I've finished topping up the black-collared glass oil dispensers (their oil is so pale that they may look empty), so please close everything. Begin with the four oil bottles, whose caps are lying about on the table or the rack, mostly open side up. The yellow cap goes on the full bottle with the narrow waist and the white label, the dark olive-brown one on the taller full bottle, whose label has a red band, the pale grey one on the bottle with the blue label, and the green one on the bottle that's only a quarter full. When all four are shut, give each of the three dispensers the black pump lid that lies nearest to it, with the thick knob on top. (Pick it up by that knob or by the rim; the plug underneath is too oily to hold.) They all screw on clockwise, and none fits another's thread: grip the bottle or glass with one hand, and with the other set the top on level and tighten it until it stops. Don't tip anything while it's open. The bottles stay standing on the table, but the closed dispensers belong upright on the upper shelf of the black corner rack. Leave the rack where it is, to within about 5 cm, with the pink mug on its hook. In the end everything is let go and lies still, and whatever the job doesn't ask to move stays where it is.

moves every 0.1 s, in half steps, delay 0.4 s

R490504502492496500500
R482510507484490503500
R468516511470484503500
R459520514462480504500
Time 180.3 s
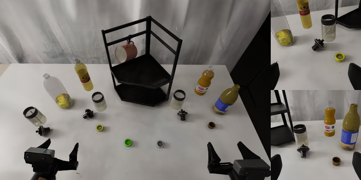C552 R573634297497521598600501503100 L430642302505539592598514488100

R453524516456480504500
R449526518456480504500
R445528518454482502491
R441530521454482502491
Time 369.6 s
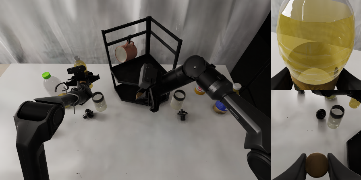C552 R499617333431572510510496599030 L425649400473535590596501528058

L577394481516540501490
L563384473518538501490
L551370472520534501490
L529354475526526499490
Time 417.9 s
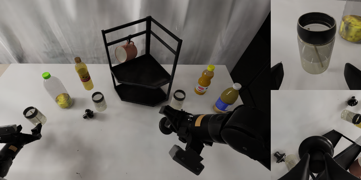C552 R522611302465583544420450532022 L372666331493543590600499508088

R500504502
hold
hold
hold
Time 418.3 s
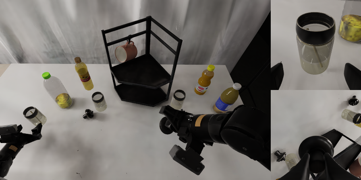C552 R523611302466583544419450532022 L372666331494543590600500507088

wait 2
L501508516
L500512534
L498516546
L492514548
L490508534502498502500
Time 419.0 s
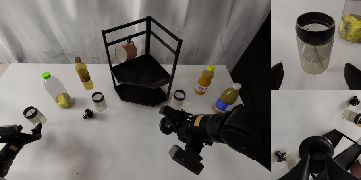C552 R522612302467583544419451532022 L373666331494543590600500507088

L489506531
L489504527
L491504526
L491504524
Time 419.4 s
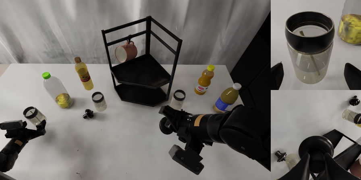C552 R522612302467583544419451532022 L374669338495544590600499506088

L491504522
L491504520
L491504520
L491504518
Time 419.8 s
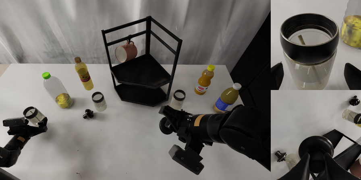C552 R522612302467583544419451532022 L373670342494544590600500506088

L491500514
L492498508
L492498504502500500460
L494498504502500500460
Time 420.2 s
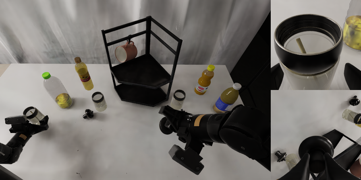C552 R522612302467583544419451532022 L373671344494544590600500506088

L492498504502500500460
L494496504502500500460
L496498504502500500460
L498498502502500500460
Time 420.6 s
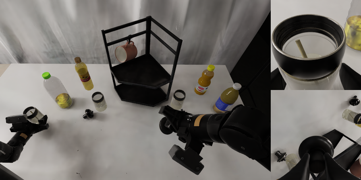C552 R522612302467583544419451532022 L373672345494544590600500506068

hold
hold
hold
hold
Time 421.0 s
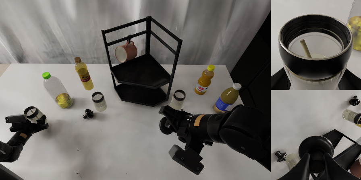C552 R522612302467583544419451532022 L372672346494544590600500507062

L500482506506502502490
L499464512512502503490
L505438512512504501490
L508412510510504502490
L526402507510504502490
L544410502508504502490
L566434495504506500490
L582454490502506500490
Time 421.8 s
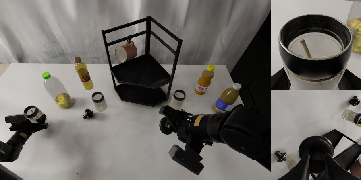C552 R522612302467583544419451532022 L373669346495542591600500505062

L587466486504506500490
L585472484504506500490
L581472484506506502490
L579472484506506504490
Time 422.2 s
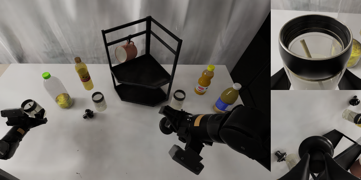C552 R522612302467583544419451532022 L379657346497540592600500503062

L581476480506506504490
L581478480506506504490
L579480478506506504490
L579478478506508504490
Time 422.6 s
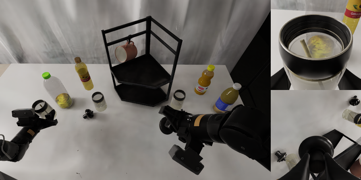C552 R522612302467583544419451532022 L394655344502541591600498498062

L579480478506508502490
L579482478506510502490
L579482480506512502490
L579482480508512502490
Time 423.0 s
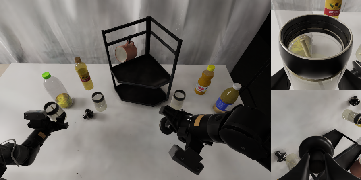C552 R522612302467583544419451532022 L409654340507541591600499493062

L581482480508514500490
L581482480508514500490
L579482482508516500490
L579484482506516500490
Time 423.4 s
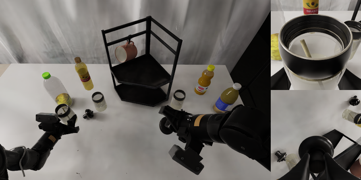C552 R522612302467583544419451532022 L423653336513541590599499486062

L579486480506516500490
L579488480506518500490
L579488478506518500490
L579488478506518500490
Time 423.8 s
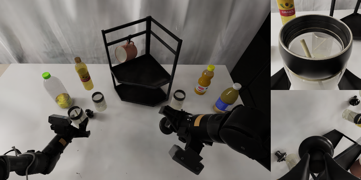C552 R522612302467583544419451532022 L438653333523540589597499475062

L579488478506518500490
L579488478506516498490
L579488480506516498490
L581488482506516498490
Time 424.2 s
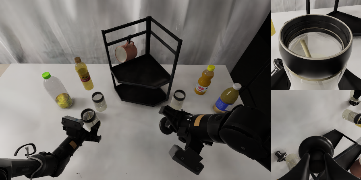C552 R522612302467583544419451532022 L452653329533541585593499464062

L581486484506514498490
L583484484506514496490
L581486482506512496490
L581488480506510496490
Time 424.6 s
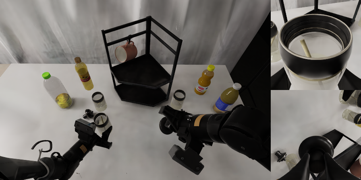C552 R522612302467583544419451532022 L466654324543541580588499453062

L581488476506510498490
L581486476506508496490
L581486476506506496490
L581488474506506496490
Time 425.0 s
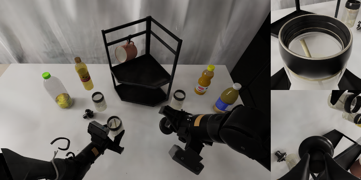C552 R522612302467583544419451532022 L480654320550541576584499445062

L579488474506504496490
L579488472506504496490
L579488472506504496490
L579486470506502496490
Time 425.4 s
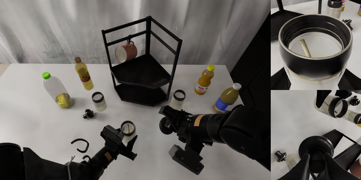C552 R522612302467583544419451532022 L494655315555541573580500440062

L579486470504502496490
L579486468504502496490
L577488467
L579490464
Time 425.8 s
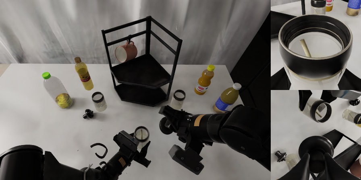C552 R522612302467583544419451532022 L507657310557541571578500437062

L576494463502502496490
L574498463
R504516496496498496500 L565518465502504496490
R506532492490496490500 L553534472
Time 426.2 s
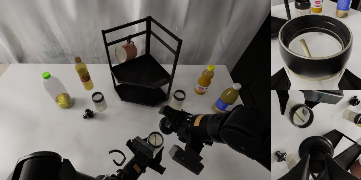C552 R522612302467583544419451532022 L520657304558540570577500436062

R511556485483494483500 L533538485
R517572479477494479500 L518528495504500494490
R521582475473494477500 L512514499504500492490
R523582473471492475500 L512506499504502492490
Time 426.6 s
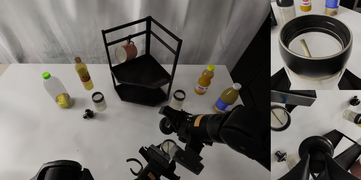C552 R523612302467584543419452532022 L531661298560541569576500435062

R521576475473492477500 L508506498502502494490
R519566477477492479500 L506506496500502496490
R517556479481494483500 L504504496498502498490
R513536485485496489500 L504504494
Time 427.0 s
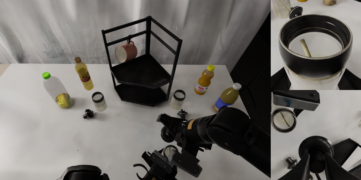C552 R525623299475591532413464535022 L533670296559543569575502434062

R513530485488496491500 L504504494
R511526487490496492500 L504504496
R511528487488498491500 L504504496
R511526487490498492500 L502504496
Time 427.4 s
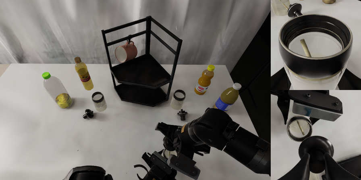C552 R527634296484596521409477535022 L533672296559543568575501434062

R511522487490498492500 L502504496
R511522487490496492500 L502504496
R510522490490496492500 L500504496
R510520490492498492500 L500504496
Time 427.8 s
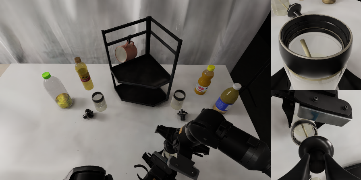C552 R528638295487598517408482535022 L533672296559542568575501434062

R510514490494498494500 L500502498
R508508492494498496500 L500504498
R508506492
R506504492
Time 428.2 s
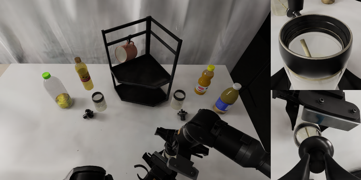C552 R529641294490599513407486534022 L533672296560542568575500434062

R506504494
R506504494
R504502496
hold
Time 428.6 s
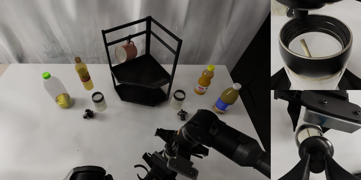C552 R529641294491599512407487534022 L534672296560542568575500434062

hold
hold
hold
R502506500498502498500
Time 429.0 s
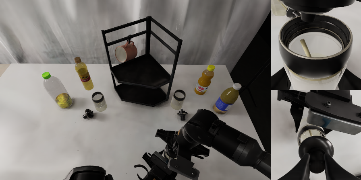C552 R530642293492599510407489534022 L534672296560542568575500434062

R504512500496504494500
R504520500492502492500
R502522502492502492500
R502522502492502492500
R500520502494502492500
R500520502494502492500
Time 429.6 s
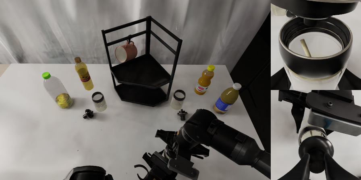C552 R530643293493599508407491534022 L534672296560542568575500434062

R498518502494502494500
R498510502
R498510502
R498512502
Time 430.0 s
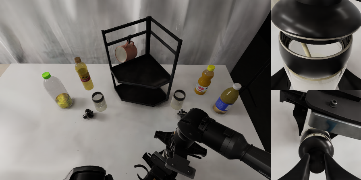C552 R530647293498600503406496535022 L534672296560542568575500434062

R498514502
R498518502
R500516502
R500514500
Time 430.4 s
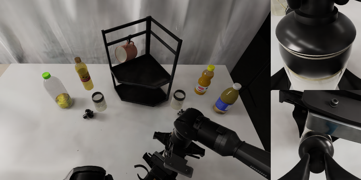C552 R530650293500600501406499535022 L534672295560542568575500433062

R500514500500546498500
R500514500498592498500
R502514500498628500500
R502512500498640500500
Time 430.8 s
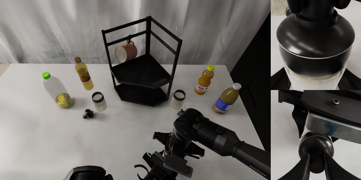C552 R530650293500600501406499535022 L534672296560543568575500434062

R502512500498644500500
R502512498498644500500
R502512498498644500500
R502510498498644500500
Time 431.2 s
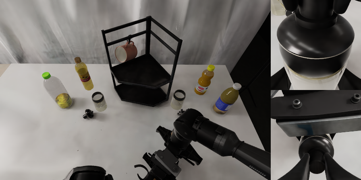C552 R531650293500600501432500574022 L534672296560543567575500433062

R502510498498644500500
R502510498498644500500
R502510498498644500500
R502508498498644500500
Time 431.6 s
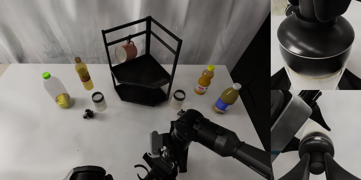C552 R531651293501600500505500600022 L534672295560543567575500433062

R500508498498646500500
R500506498498646500500
R500506498498646500500
R500506498498646500500
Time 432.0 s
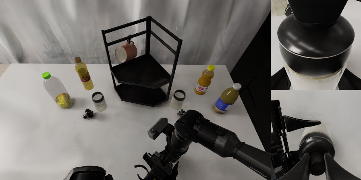C552 R532651293500600498575501567022 L534672295560543567574500433062

R500506500498646500500
R500506500498646500500
R498506498498646500500
R498506500498648500500
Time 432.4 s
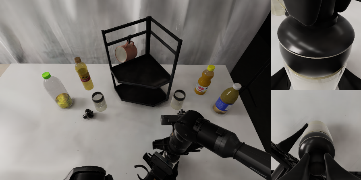C552 R533651292499600498600501493022 L534672295560543567574500433062

R498506500498602500500
R498506500500556498500
R498506500500520498500
R498506502500510500500
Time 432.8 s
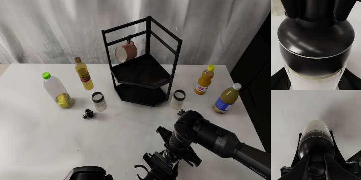C552 R532651291498600498565500424022 L534672295560543567574500433062

R498506502500506500500
R498506502
R498504500
R498504500
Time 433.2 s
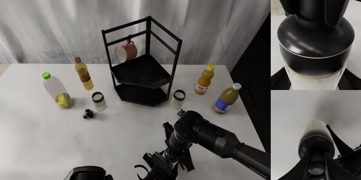C552 R532651291497600499539500408022 L534672295560543567574500433062

R500504500
R500504500
hold
hold
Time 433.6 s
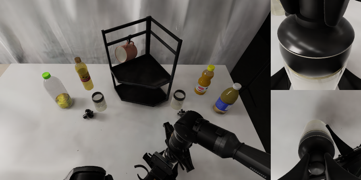C552 R532651291497600499537500407022 L534672295560543567574500433062

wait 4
L500494500
L500488500
R500504500500500498517 L500488500
R500504500500500498517 L498490500
R502504498498498498510 L500490500
R502502496 L500490500
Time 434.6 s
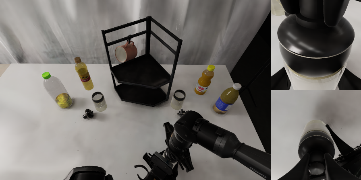C552 R532651291497600499536500407022 L534672295560543567574500433062

R502502496 L500490500
R502502496 L500488500
R502488496502496502500 L500490500
R504472498506498506500 L500490502
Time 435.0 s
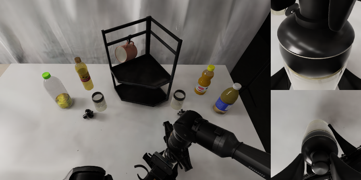C552 R531651292497600500534501406037 L534672295560543567574500433062

R514452501515500511500 L502490502
R524432507521502519500 L502490502
R539426512523504521500 L506474504
R553432516523506519500 L506458506504498494490
R563442513521508515500 L509430512504498494490
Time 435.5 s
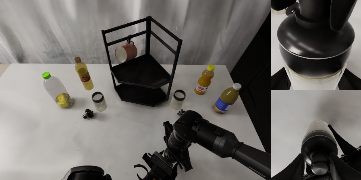C552 R531651292496600501534502406037 L533672295560544567574501433062

R569448511521508513500 L513404517506498492490
R570454505521510511500 L522394537508500490490
R572456503522510509500 L526398555508500490490
R572460497522510507500 L531408573507498488490
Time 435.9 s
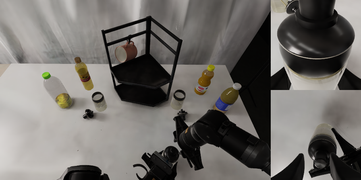C552 R537642294487598512528515405037 L532671295558547566575501433062

R574462493524512505500 L532414581507500488490
R573466487524512501500 L532416583507502488490
R573468483526512499500 L534416583510504490490
R573470479528514497500 L534410583512506489490
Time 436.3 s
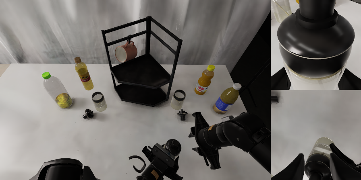C552 R549637296483596522518525405037 L533661299558548566574502433062

R573472475530514495500 L532408583512506489490
R569474469530516489500 L532406581512508489490
R567476465531516485500 L532402581512510489490
R564482461531518481500 L532404581512510489490
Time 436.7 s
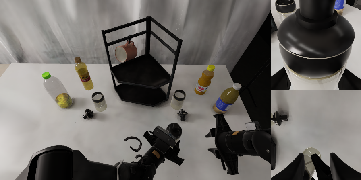C552 R561634294485593534508535407037 L535655312558549565575500434062

R564486459531520475500 L530404583512510489490
R554490462529518471500 L524408587512508489490
R551490466529520467500 L518414591512506491490
R555492472528518463500 L514426593512504491490
